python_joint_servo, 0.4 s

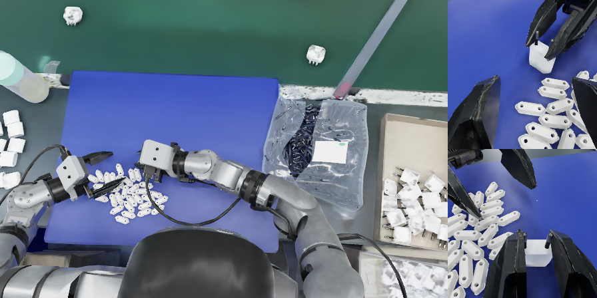R joints -53 -2 67 27 33 9 15, 228 190 39, 11 91 -41, 99 -12 0, 21. L joints -2 81 -50 26 -69 -48 -51, 205 242 46, 51 -75 -43, -83 -56 1, 59. Camera 105 -4 725, 22 1 -97, 6 -100 0
right.servo_j([-0.922, -0.033, 1.165, 0.473, 0.582, 0.166, 0.260])
right.gripper.move(0.021)
left.servo_j([-0.039, 1.417, -0.874, 0.454, -1.211, -0.835, -0.894])
left.gripper.move(0.059)

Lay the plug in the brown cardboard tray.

right.servo_j([-0.949, -0.076, 1.124, 0.324, 0.624, 0.266, 0.228])
right.gripper.move(0.000)
